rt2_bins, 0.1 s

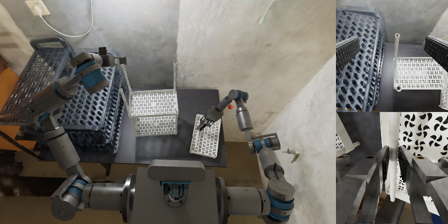R 508 -169 83, -19 44 -88, -18 -90 -41, 14. L 536 288 676, 70 7 -71, 10 -100 0, 91. Camera -105 6 1318, 52 3 -86, 3 -100 -2

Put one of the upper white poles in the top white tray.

0 128 128 125 128 127 128 255 128 128 128 128 128 128 0
